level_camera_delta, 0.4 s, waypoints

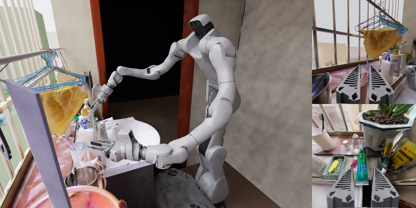R -515 503 1218, -60 75 -28, -40 1 91, 77. L -295 437 644, -97 1 23, 23 0 97, 33. Base. Camera 620, 0 34 94, 100 0 0

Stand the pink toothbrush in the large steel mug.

R500500500500500500501 L489525503498500499501 B500500500
